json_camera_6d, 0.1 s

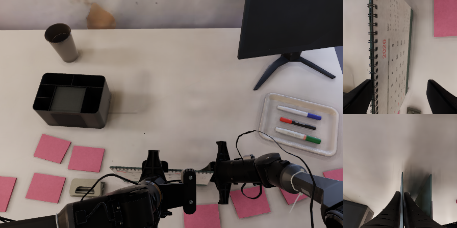R 95 169 816, -59 20 79, -1 97 -25, 2. L -27 163 654, 14 8 99, -2 100 -8, 67. Camera 849, -2 -44 -90
{"right": {"position": [0.095, 0.169, 0.816], "rotation": [0.810, 0.160, 0.564, -0.014, 0.967, -0.255], "gripper": 0.002}, "left": {"position": [-0.027, 0.163, 0.654], "rotation": [0.990, 0.004, -0.141, -0.016, 0.997, -0.081], "gripper": 0.067}}

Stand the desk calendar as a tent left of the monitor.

{"right": {"position": [0.097, 0.169, 0.816], "rotation": [0.810, 0.144, 0.568, 0.002, 0.969, -0.249], "gripper": 0.000}, "left": {"position": [-0.030, 0.161, 0.654], "rotation": [0.989, -0.026, -0.145, 0.014, 0.997, -0.078], "gripper": 0.066}}
